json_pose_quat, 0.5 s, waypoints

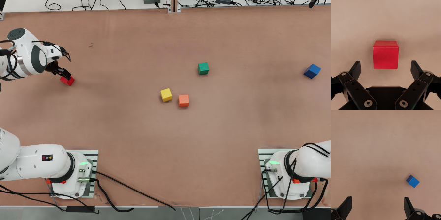R 580 -567 407, 1 -4 -100, 0 -100 4, 88. L 480 624 72, 0 1 -100, -39 -92 -1, 88. Camera -52 27 1031, 32 3 -95, -1 -100 -3
{"right": {"position": [0.580, -0.567, 0.407], "rotation": [0.020, 1.000, 0.002, 0.004], "gripper": 0.088}, "left": {"position": [0.480, 0.624, 0.072], "rotation": [0.004, -0.980, 0.199, -0.001], "gripper": 0.088}}

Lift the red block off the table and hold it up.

{"left": {"position": [0.483, 0.622, 0.032], "rotation": [0.003, -0.980, 0.201, 0.000]}}
